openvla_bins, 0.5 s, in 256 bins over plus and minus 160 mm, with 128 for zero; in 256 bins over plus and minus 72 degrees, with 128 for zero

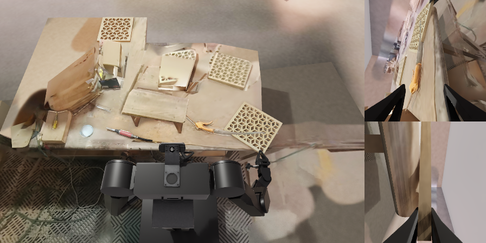R 496 198 1413, -2 -89 46, -1 -46 -89, 16. L 58 208 1322, 82 -32 47, -1 81 58, 54. Camera 1359, -1 -46 -89

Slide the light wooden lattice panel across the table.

92 143 121 128 137 145 0 128 128 128 128 128 128 140
